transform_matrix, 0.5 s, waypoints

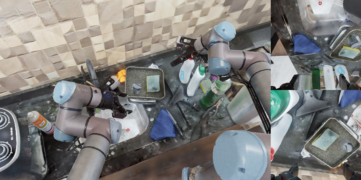R 611 -335 281, 37 29 -88, -35 92 15, 88. L 459 -11 297, -4 -70 -71, 100 -7 2, 80. Camera 116 80 1025, 47 -17 -86, -34 -94 0
right matrix: -0.857 -0.354 0.374 0.611 -0.255 0.923 0.290 -0.335 -0.447 0.153 -0.881 0.281; gripper: 0.088
left matrix: 0.065 0.997 -0.035 0.459 0.708 -0.071 -0.703 -0.011 -0.704 0.020 -0.710 0.297; gripper: 0.080

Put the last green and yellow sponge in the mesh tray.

right matrix: -0.995 -0.077 -0.068 0.602 -0.091 0.971 0.220 -0.530 0.049 0.226 -0.973 0.271
left matrix: 0.065 0.997 -0.035 0.459 0.707 -0.070 -0.703 -0.011 -0.704 0.021 -0.710 0.297
